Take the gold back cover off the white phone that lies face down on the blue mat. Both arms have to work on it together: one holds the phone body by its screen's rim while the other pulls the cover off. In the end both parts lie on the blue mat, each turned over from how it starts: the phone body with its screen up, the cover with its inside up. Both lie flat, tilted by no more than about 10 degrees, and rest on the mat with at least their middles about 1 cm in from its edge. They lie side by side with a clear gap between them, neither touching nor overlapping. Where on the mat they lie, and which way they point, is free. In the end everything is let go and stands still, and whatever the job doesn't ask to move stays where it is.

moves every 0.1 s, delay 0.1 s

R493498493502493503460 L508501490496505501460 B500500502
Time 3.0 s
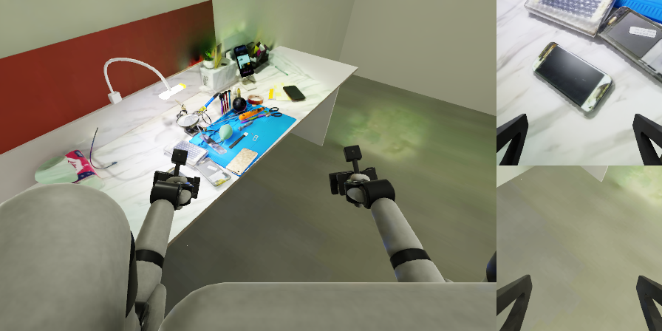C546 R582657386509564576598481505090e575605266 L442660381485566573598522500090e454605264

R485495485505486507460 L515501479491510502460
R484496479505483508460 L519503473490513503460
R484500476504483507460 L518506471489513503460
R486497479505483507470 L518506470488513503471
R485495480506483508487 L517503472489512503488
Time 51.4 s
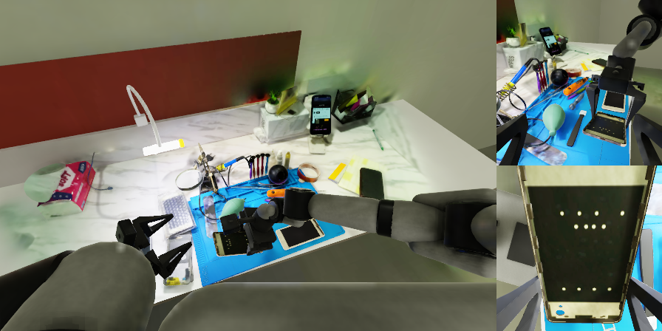C546 R497663335466594492470498595069e578573295 L462627326578500562562501422090e410564245

R498506502505498482500
R496505502505497482500
R496505502505497482500
R495507502503498489500
R494509503502499496500
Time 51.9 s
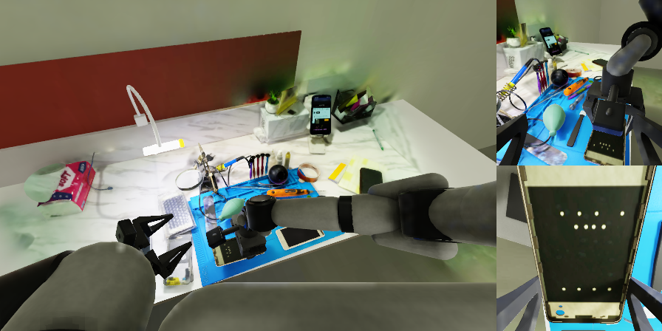C546 R497668335494600497466501594069e566572300 L462627326578500562562501422090e410564245

R499511501
R500511499500499498500
R498508499
R495505500
R497507499500499499500
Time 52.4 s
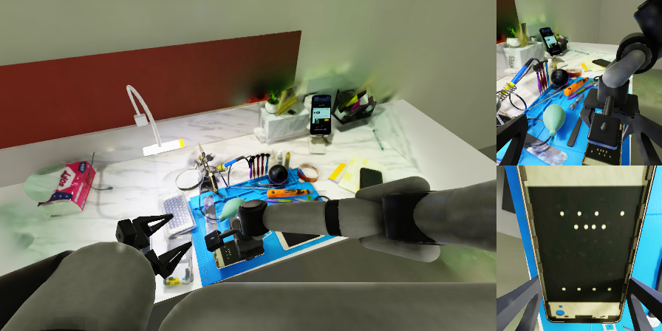C546 R498672335499600499466501594069e561573299 L462627326578500562562501422090e410564245

R498508500
R497504500
R496502499
R498500500
R498500500
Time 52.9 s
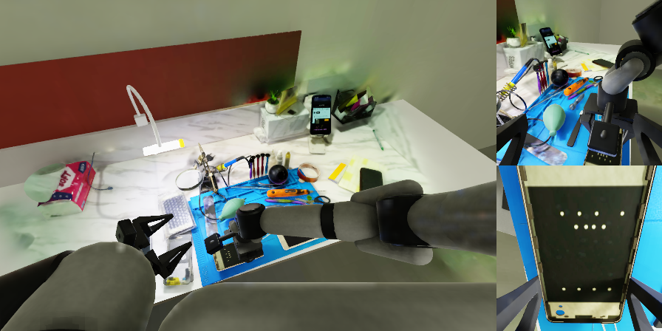C546 R498675335501600498466502594069e559575299 L462627326578500562562501422090e410564245

R498500501
R498500500
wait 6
R500501500
R500503500
R500504500
R501504500
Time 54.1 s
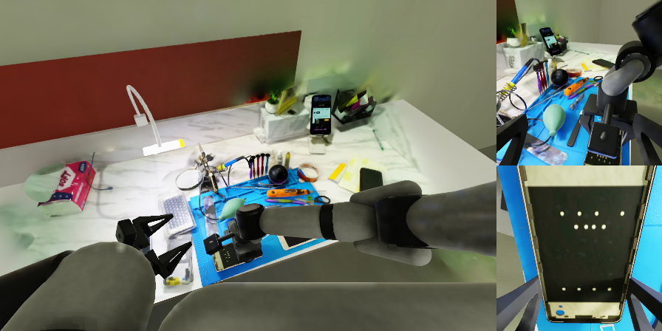C546 R497675335500600499465501594069e558575299 L462627326578500562562501422090e410564245

R500504500
R500504501
R500504500
R500500500
R500500500
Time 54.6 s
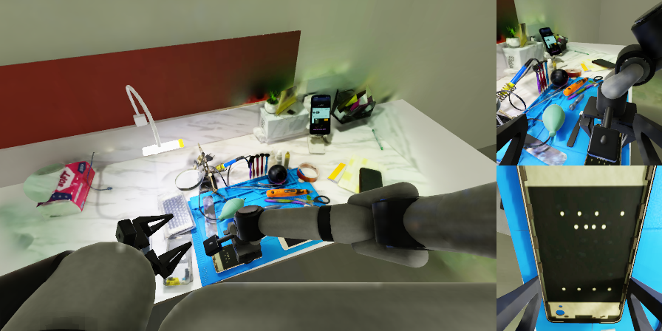C546 R497677335500600499465501594069e558575298 L462627326578500562562501422090e410564245

R500500499
R501499499
R502498499
R502498499
R504500500
R506501501
R506501501
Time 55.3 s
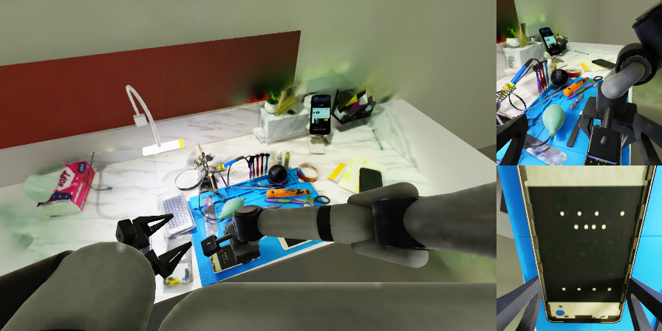C546 R495676334499600499464501593069e558575298 L462627326578500562562501422090e410564245

R505500501
R504500501500501499514
R501500501500500500513
R501499501500500500508
hold
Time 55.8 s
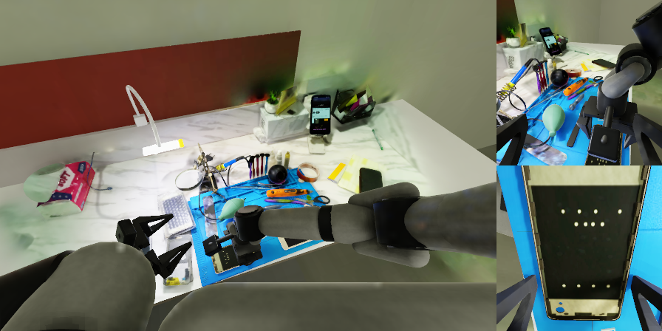C546 R496676335500600499465501594080e558575299 L462627326578500562562501422090e410564245

hold
hold
R500487499
R500474500
R503464502500500500509
R508462503500500499509
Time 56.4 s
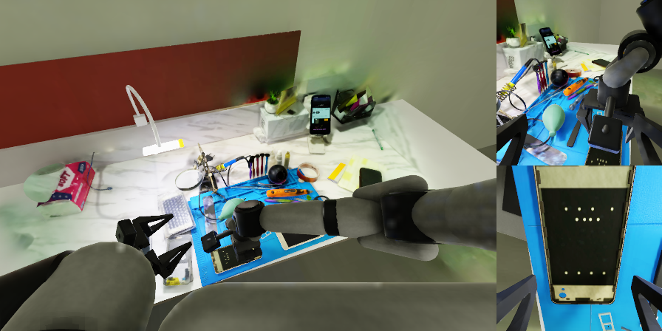C546 R496669335499600499465500594083e561572300 L461627326578500562562501422090e410564245

R512461502500500498505
R513459502
R512458503
R513458503
R509476502
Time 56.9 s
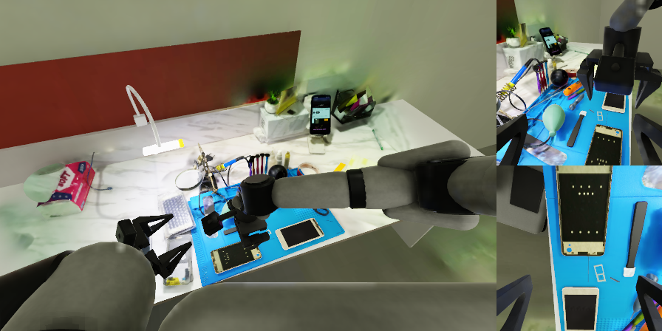C546 R499647335499600499465500593089e569560304 L462627326578500562562501422090e410564245

R505493502
R503502499
R503502499
R502502498
R502502498
R502502499
R501502499
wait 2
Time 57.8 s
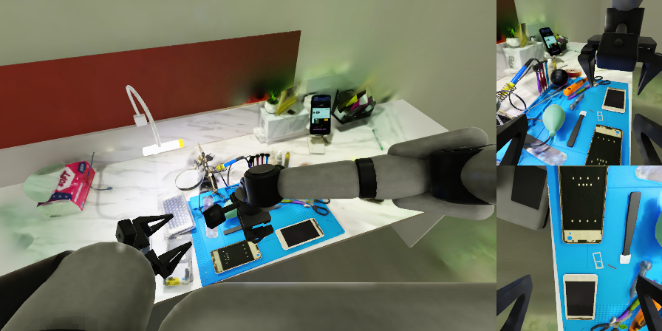C546 R501643336500600500465500594089e572556305 L462627326578500562562501422090e410564245

hold
hold
hold
hold
hold
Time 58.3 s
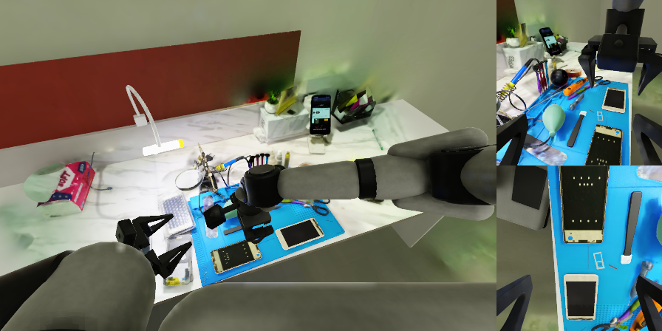C546 R501643336500600500465500594089e572556305 L462627326578500562562501422090e410564245

hold
hold
hold
hold
hold
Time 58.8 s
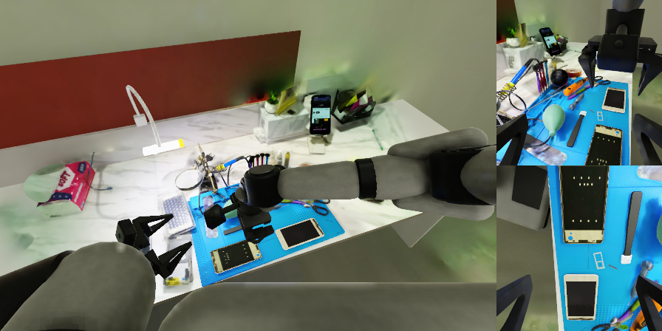C546 R501643336500600500465500594089e572556305 L462627326578500562562501422090e410564245

hold
hold
hold
hold
hold
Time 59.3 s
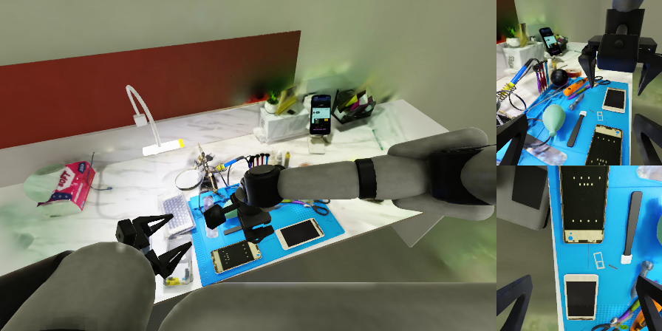C546 R501643336500600500465500594089e572556305 L462627326578500562562501422090e410564245

done
